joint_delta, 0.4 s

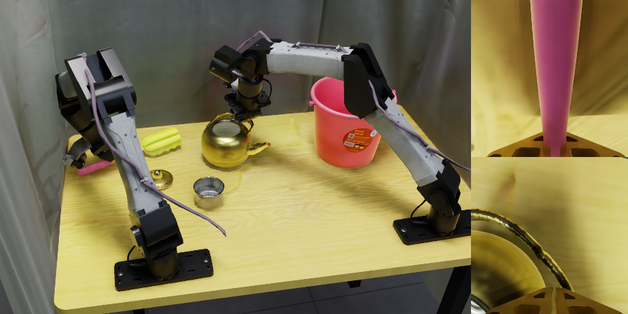R joints 49 138 130 -66 22 34, 393 52 93, 44 -4 -90, 18 -98 13, 0. L joints 23 123 89 -59 25 -84, 385 397 24, 12 -41 -91, 95 30 -1, 1. Camera -731 306 852, 78 -16 -61, -20 -98 0

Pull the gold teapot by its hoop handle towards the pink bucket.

R486445429547455357500 L500500500500500500499
